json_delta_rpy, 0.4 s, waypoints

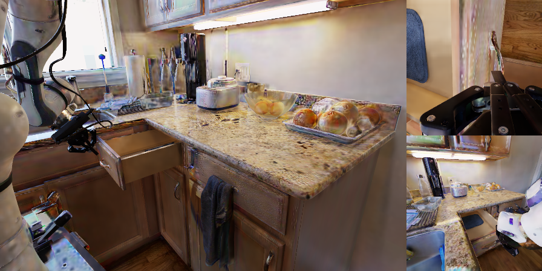R 377 414 -55, 49 -11 -86, -85 16 -51, 0. Camera 3 -484 316, 72 61 -34, 64 -77 -3

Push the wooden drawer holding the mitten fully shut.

{"arm": {"position": {"x": 59.0, "y": 2.3, "z": -14.1}, "rotation": {"roll": -0.3, "pitch": -7.2, "yaw": -1.1}}}
